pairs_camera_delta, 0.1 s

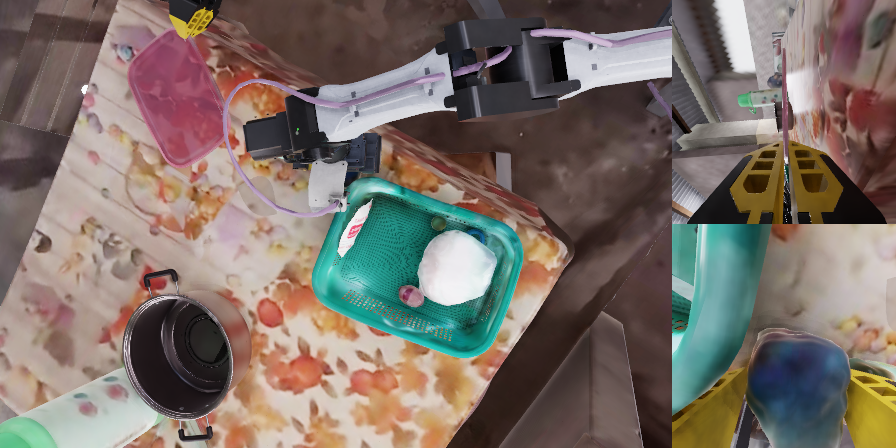R 9 -103 950, 18 17 97, -98 -5 19, 81. L -249 -320 961, -38 87 32, 41 -15 90, 2. Camera 696, -38 10 -92

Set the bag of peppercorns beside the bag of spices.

R: position x=-7 y=+0 z=-3 rotation rx=+0.0 ry=-1.2 rz=-0.1 grip=+1 | L: position x=+0 y=+0 z=+0 grip=-2
